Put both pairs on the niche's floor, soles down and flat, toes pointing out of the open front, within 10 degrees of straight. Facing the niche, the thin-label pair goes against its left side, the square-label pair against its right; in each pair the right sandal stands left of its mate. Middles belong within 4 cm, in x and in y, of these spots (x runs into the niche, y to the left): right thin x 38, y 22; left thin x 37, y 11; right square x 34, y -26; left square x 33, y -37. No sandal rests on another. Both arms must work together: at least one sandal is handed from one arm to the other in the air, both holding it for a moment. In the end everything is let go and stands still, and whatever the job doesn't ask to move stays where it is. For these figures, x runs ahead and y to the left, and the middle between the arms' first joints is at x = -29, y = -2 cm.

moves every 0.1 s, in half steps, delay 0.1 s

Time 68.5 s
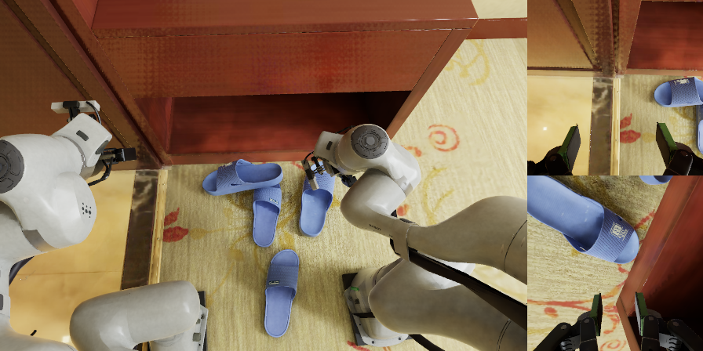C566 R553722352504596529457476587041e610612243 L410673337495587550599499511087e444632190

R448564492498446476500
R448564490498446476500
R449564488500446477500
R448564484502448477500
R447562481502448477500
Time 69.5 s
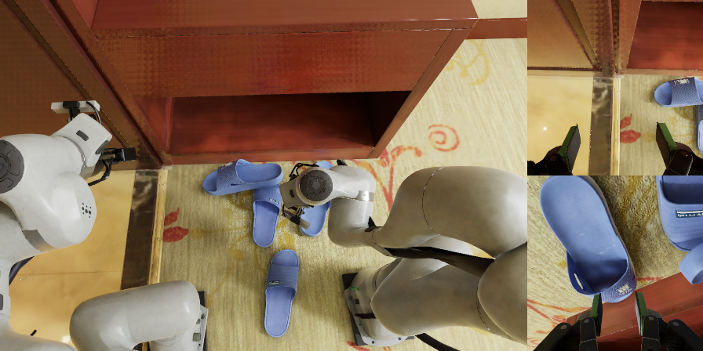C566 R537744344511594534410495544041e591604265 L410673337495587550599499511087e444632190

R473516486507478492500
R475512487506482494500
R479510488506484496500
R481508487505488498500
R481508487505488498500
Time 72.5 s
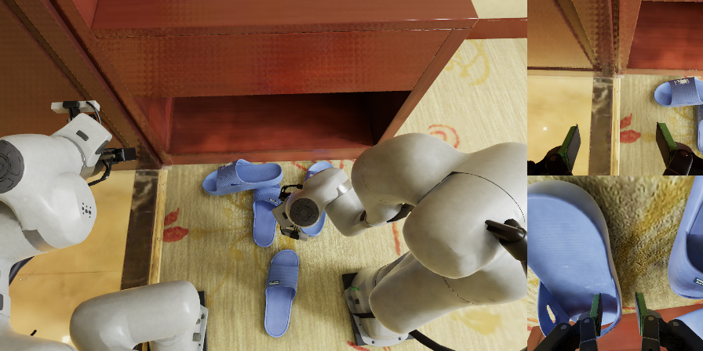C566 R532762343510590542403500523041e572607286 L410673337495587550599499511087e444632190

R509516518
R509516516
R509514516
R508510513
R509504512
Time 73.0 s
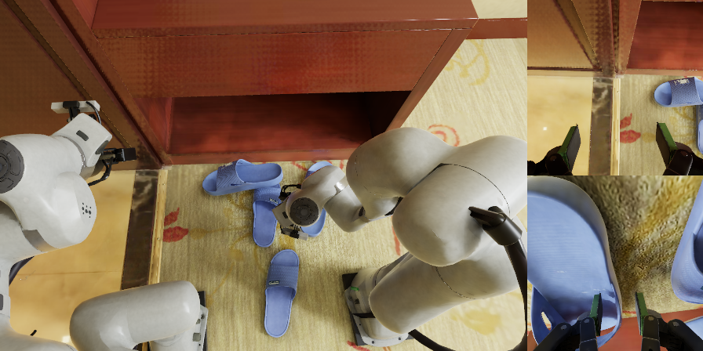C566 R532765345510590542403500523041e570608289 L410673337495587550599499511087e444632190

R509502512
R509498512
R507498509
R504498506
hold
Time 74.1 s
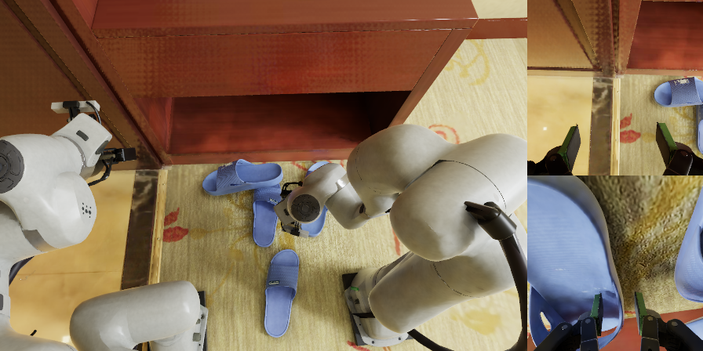C566 R533765346510591541403500524032e570608290 L410673337495587550599499511087e444632190

R500500500500498500475
R500500500500500500490
R500500500500500500491
R500500500500500500491
R500500500500500500492
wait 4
R501482498 L519512494492508497500
R501464498 L540524489485516495500
R492440487505494498492 L561538483478526490500
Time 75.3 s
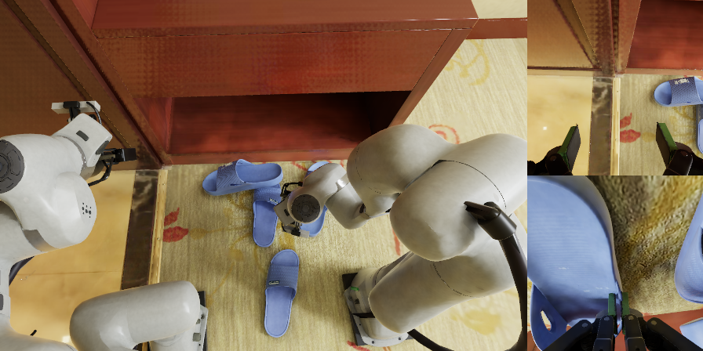C566 R533765346510591541403500523008e570608289 L410674337496587549599499510087e443632190

R484414473510488495492 L576544482475532487500
R483410464512486496492 L570538488477530486500
R477410445516480491493 L570534488478530484500
R477416433517476489493 L568532488476530483500
R473424425518474485493 L569532486476530483500
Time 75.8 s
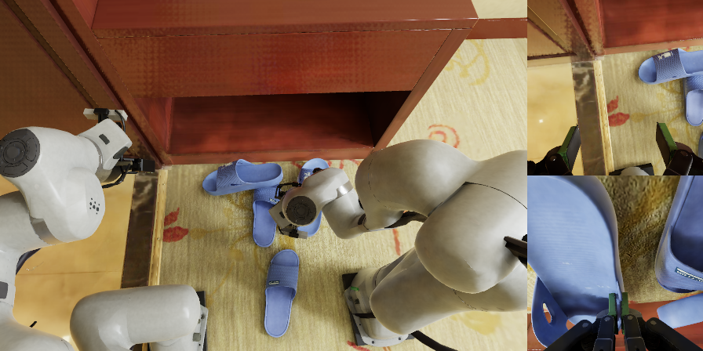C566 R528756343509590544401503514007e576605280 L421682333507593536600495495087e437630191

R470432422516472484493 L571530485476532483500
R468438421514470484493 L573530485476532483500
R468444423512470485493 L573528485477532481500
R466450422509470486493 L574528483477532481500
R464454422508470490493 L572528483475532481500
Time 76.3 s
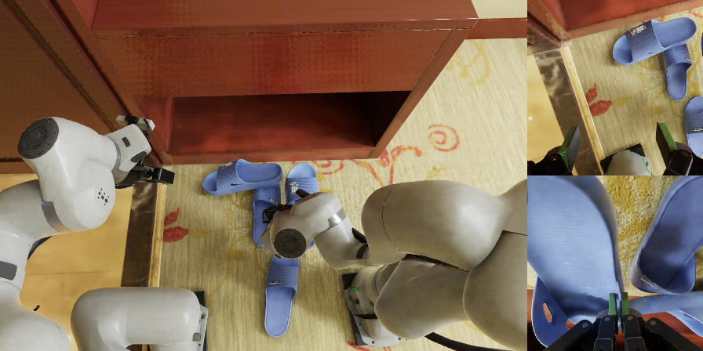C566 R518747329507586550401511494007e583604267 L433690329519596521597486480087e430626195

R462456421506468489493 L572530481475532481500
R479464444505478493493 L553518489482524485500
R479466446504478495493 L555518488482524485500
R474468442501476496493 L561520483481526483500
R468468434499472496493 L569524480479528482500
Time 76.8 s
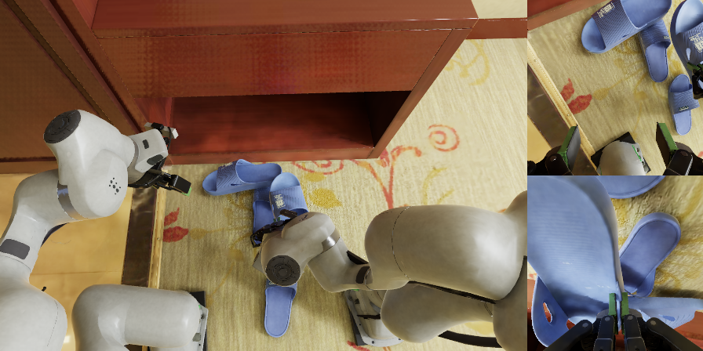C566 R510743316501586551404515476007e588604263 L444697325528596506591475467087e424621202

R461468425497468497493 L576532476477530481500
R453468422496464499493 L581538473475532481500
R454468431496468501493 L576536476475530481500
R452470432496466501493 L578538472476532479500
R450472432494466500493 L578540470476532479500
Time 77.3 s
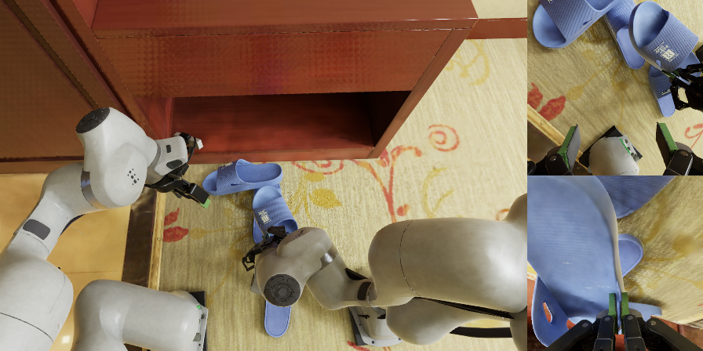C566 R501741303492588547412516455007e590604262 L457705319536593489582463456087e420616211

R452472437496468499493 L571536472478530479500
R451472440496470501493 L569534473478528479500
R455474446496474501493 L563530478479526480500
R458476451496476501493 L555524481483522483500
R467480461497482501493 L546516489486518485500
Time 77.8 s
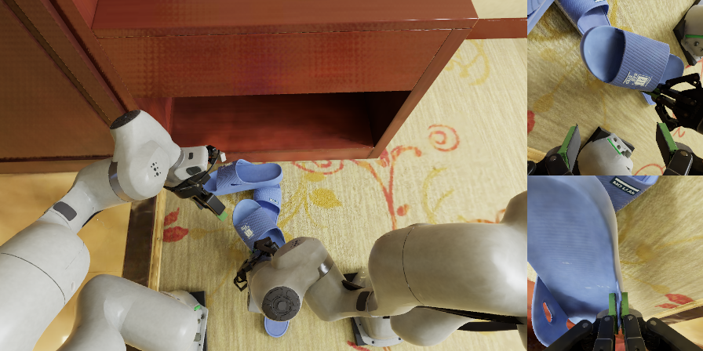C566 R492738292483589541423514438007e591604263 L468713313541586471570450449087e418610223

R471484469497486501493 L539510492488514487500
R476486472497490501493 L533504497489512488500
R478488478496492501493 L529502497491510488500
R480488478496492499493 L528500499493508489500
R481490481496494499493 L526498498493508489500
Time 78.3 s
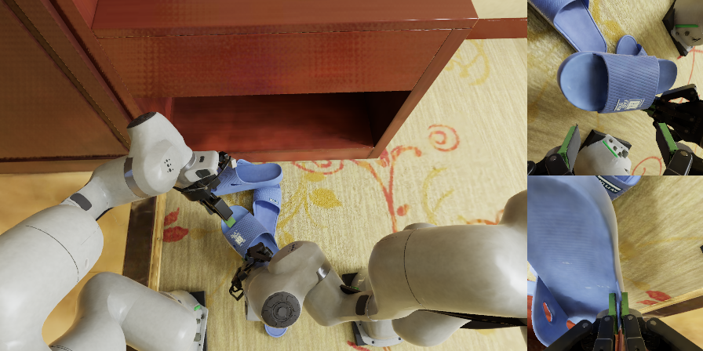C566 R487736287478590538429512431007e591604263 L473717310542583463563444447087e419608231

R481490481496494499493 L526498498493508489500
R481492481496494501493 L526498498493508489500
R484492484 L523498500493506489500
R489494488 L518496502494504492500
R493496491e497500514 L515494505494504492500
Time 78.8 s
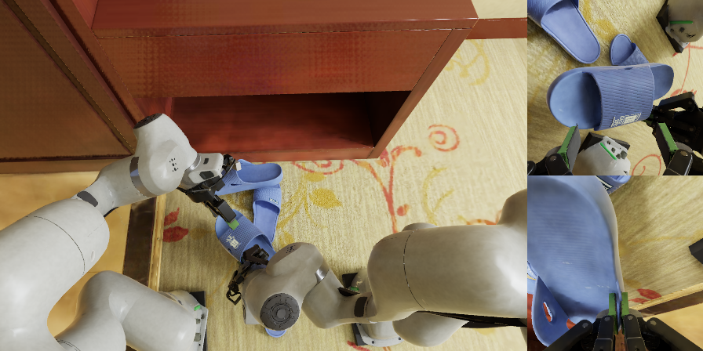C566 R485734285475590537432511427007e591604263 L476718309543581460560441446087e420607234

R494496492e497500514 L513492507496502492500
R496498494 L513490507496502492500
R497498497 L513490505496502494500
L509492503
L507494505
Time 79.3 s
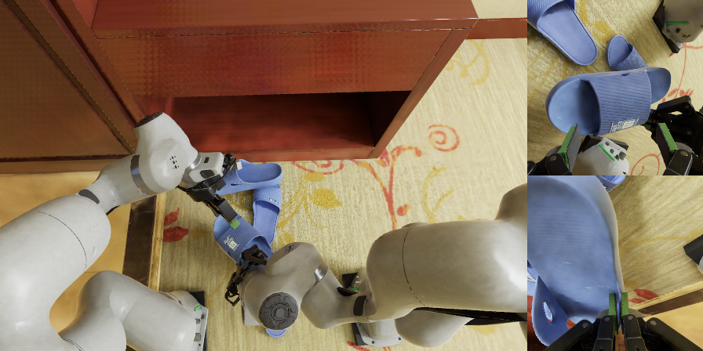C566 R484734284475590535432510427007e591604265 L477718309544580459558439446087e420607235

L503498503
hold
hold
hold
hold
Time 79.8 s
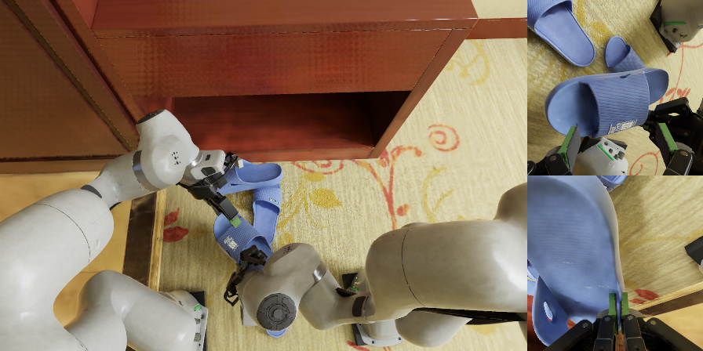C566 R484734284476590536432510427007e591604265 L477718310544579457558438446087e421606238

hold
L512516483499504504500
L525534471497508508500
L532548464497508508500
L532558463500506506500
L525556471
L517546474
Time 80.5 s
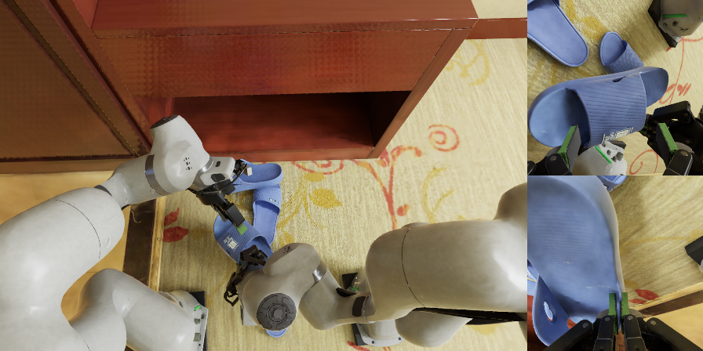C566 R484734284476590536432510427007e591604265 L482722305541578454556438445087e422605240

L517534476
L517526476
L514520479
L510520482
L511522481
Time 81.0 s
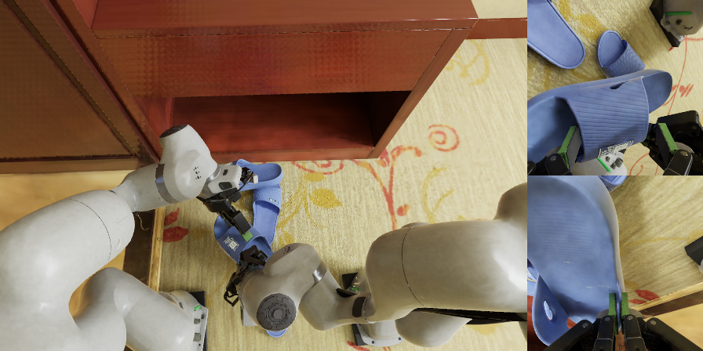C566 R484734284476590536432510428007e591604265 L485726302541579453556438445087e423605241

L512524479
L512528479
L509530480
L507528481
L503524484
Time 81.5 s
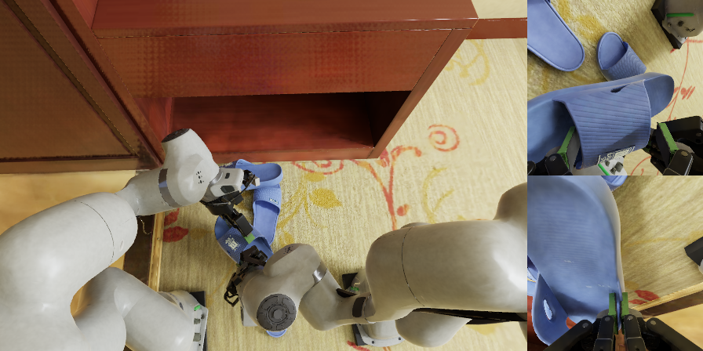C566 R484734284476590535432510428007e591604265 L486728301541579454557439445087e423605241

L503520486
L502518488
L501516490
L501516490
L501514492
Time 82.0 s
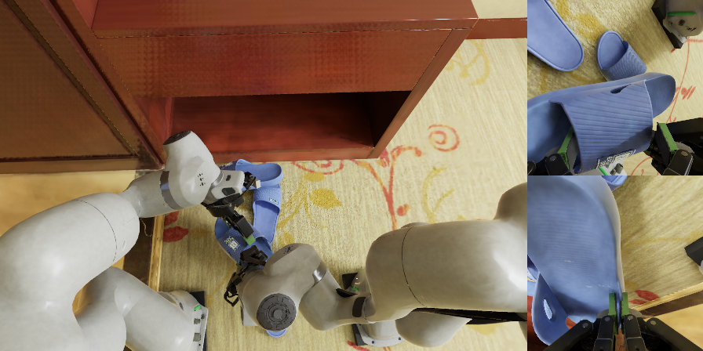C566 R484734284476590535432510428007e591604265 L486729300541579454557439445087e423605242

L499508496
hold
hold
L499496504
L499496502
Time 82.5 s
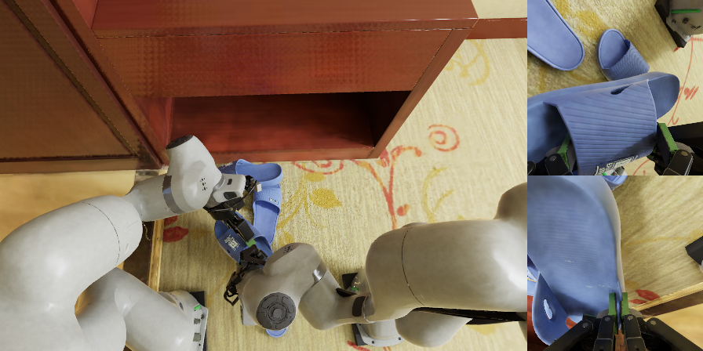C566 R484734284476590536432510428007e591604265 L487731299540580455557440444087e424605242

L499496502
L499496502
L499496502
L499496502
L499496502
L499496502
L499496502500500500460
L499496502500500500460
L499496502500500500460
L499496497498500499460
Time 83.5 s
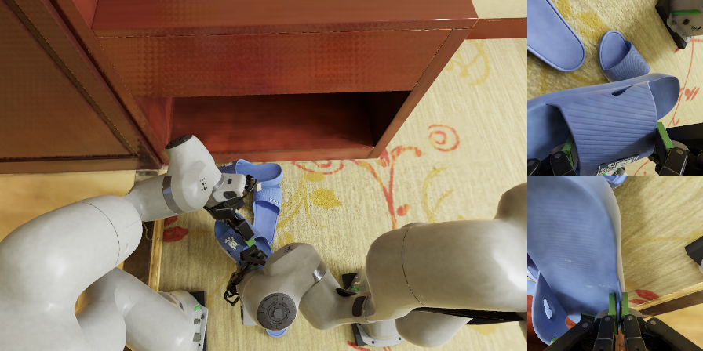C566 R484734284476590536432510427007e591604265 L487731300540580455557440444081e424605242

L499496497498500499460
L499496497498500499460
L499496497
L499496497
L499496497
L499496497
L499496497
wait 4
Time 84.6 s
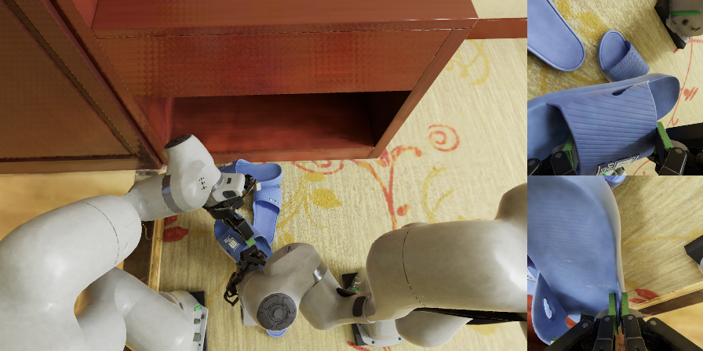C566 R484734284475590536432510427007e591604265 L486731300541579455557439445081e424605242

hold
R502502501500500500521
R502502501500500500521
R502502501500500500521
R503504499501500498510 L501502504
R503504497 L499504508
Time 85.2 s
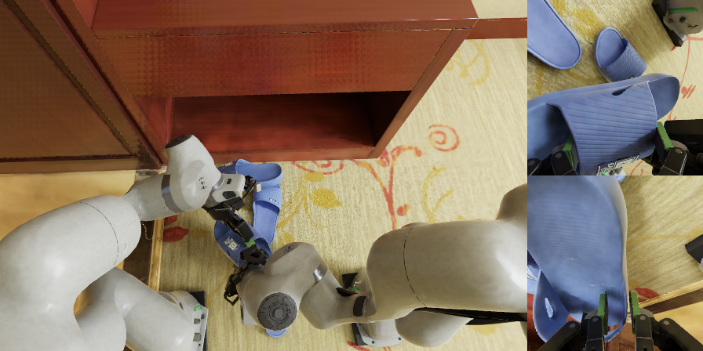C566 R483733285475590536432510427028e591604265 L487730299541579453557438445081e423605241

R503504497 L499504508
R503504497 L499504508
R503504499 L500504506
R501504498 L498504506
L499504504
L499504502
R503488492
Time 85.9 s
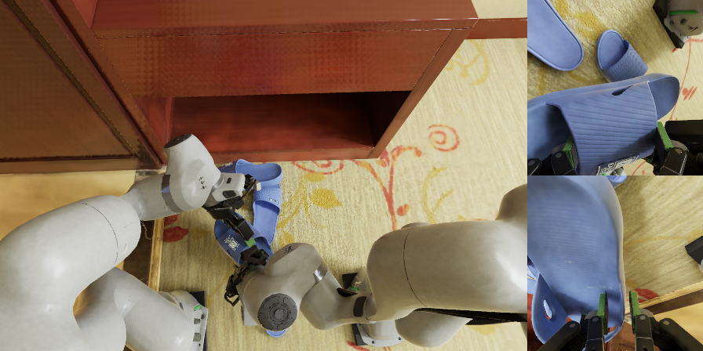C566 R484734284475590536432511427028e592604264 L487730300541579455557439445081e423605241

R505474485
R511446474
R516420465 L499504497
R534408480495510502500 L499504497
R552406497490520503500 L499504497
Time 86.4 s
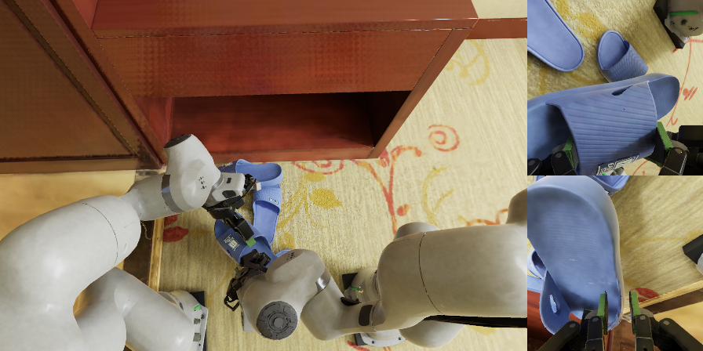C566 R486729281478590537431512429028e597605264 L487730300541579455557439445081e423605241

R552426508490520503500 L499504497
R564448524487526502500 L516512516504500506490
R573466534483532500500 L532522535507500509490
R562480530484526498500 L536524536507500509490
R557484531485526499500 L552526546506496513490
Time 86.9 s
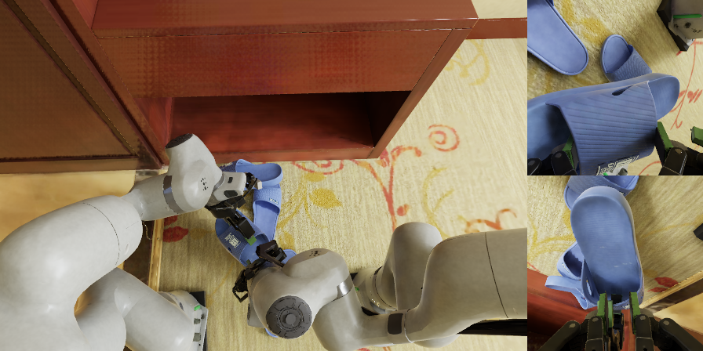C566 R495717285484591538419510442028e615610265 L488731302540582458558442442081e424605242

R555486532485528499500 L566526559505490517490
R557488537485532499500 L579526572504486518490
R564488546485538501500 L588520575503476520490
R571488552486542504500 L594516577503470522490
R561488543488536504500 L582512563500470519490
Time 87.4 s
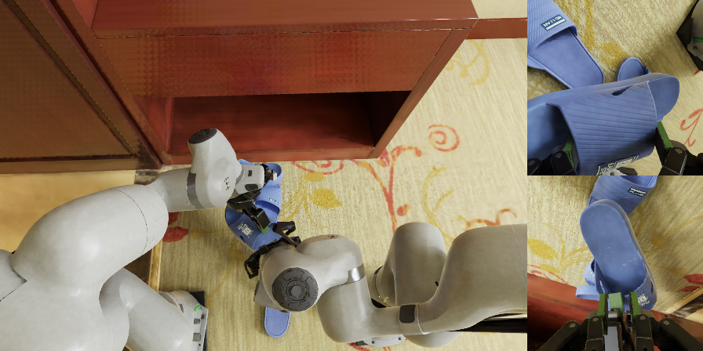C566 R506715293493593535410510458028e623614264 L496734312533589467567454442081e430604249

R563488543488536504500e558536491 L576504556500466517490
R568490543488538504500e555536488 L569498552498462516490
R559492538488534504500 L556496545500466513490
R562492541490536505500 L551494543500464513490
R566490547490538505500 L549492542502462513490
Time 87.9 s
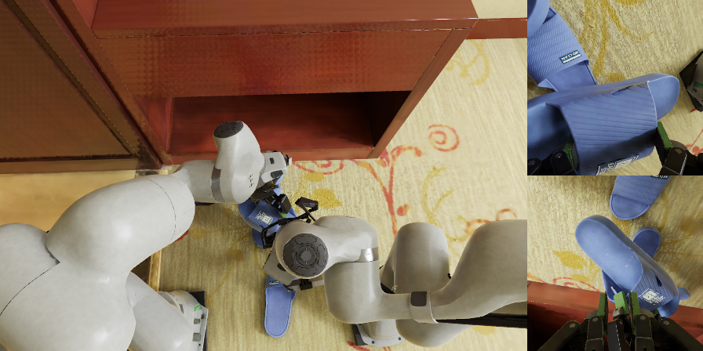C566 R518713303502595532403509479028e631618261 L507733321530592476582462457081e436604254

R559492542492536504500 L544496539500466513490
R564492546492536506500 L544494539500466511490
R568492547494538506500 L544494543501464509490
R563492543494536506500 L540498542501466509490
R569490545495536507500e532534469 L542498542502464507490
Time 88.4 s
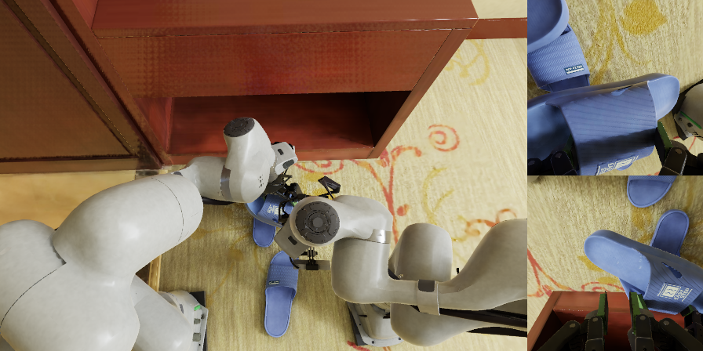C566 R530712312510596528400509502028e635622255 L514730327530594485591467476081e438604255

R572490549496536505500e530534468 L544498545502462507490
R569492545498534506500 L542500544502464505490
R571492546497536508500 L543500547501464503490
R575492547497536508500 L544502549502462501490
R573490545498536506500 L542504551502464501490
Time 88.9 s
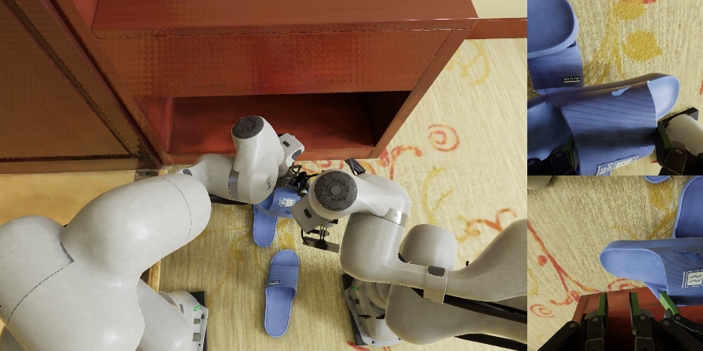C566 R544711321515596523403509524028e637626248 L520727334532595495595468496081e440604256

R577490546500536506500 L545506554503464499490
R580490545500536506500 L547508554503464497490
R578490542499536508500 L546508556503464497490
R581488541499536508500e509530461 L548510557504464495490
R584486540501536509500e509528463 L549512560505464493490
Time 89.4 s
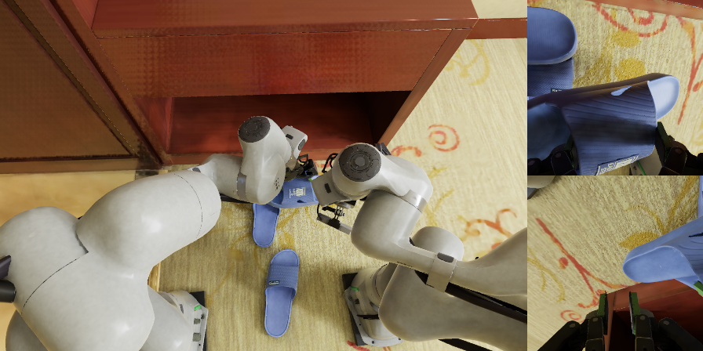C566 R559711329519596519411509545028e636629239 L525726342534594506592465517081e443605259

R580486539501536509500 L549512560505464493490
R582484537501536509500 L550514562503464491490
R586484534501536509500 L552516563504464489490
R587484535501536509500 L554516563504466489490
R591484532502538507500 L556518564503466486490
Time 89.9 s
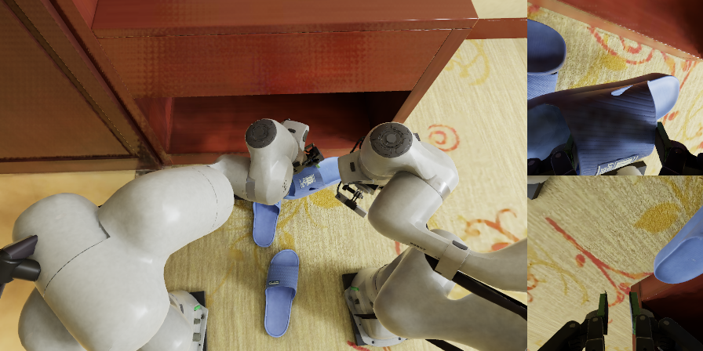C566 R575710335521597514423507564028e635632232 L531725352537591519584459534081e447606264

R592484528504538508500 L558518565503466484490
R591486525504536508500e493516470 L558520565503466484490
R592486522504536508500e495520471 L560520564502464482490
R593488518504536508500 L562522564502464482490
R592488515504536508500 L562522564503466480490
